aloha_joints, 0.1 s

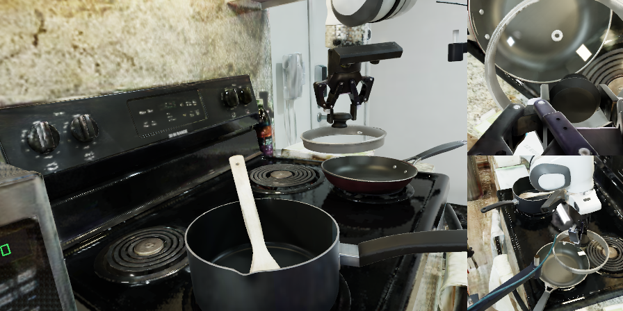R joints 4 6 -24 -115 -3 129 29, 575 -214 226, 8 -13 -99, 71 70 -3, 54. Camera 301 557 364, 61 -75 -26, -79 -61 -9
[0.076, 0.109, -0.413, -2.000, -0.055, 2.243, 0.499, 0.62]

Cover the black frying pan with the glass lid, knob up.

[0.075, -0.101, -0.425, -2.226, -0.131, 2.285, 0.521, 0.16]
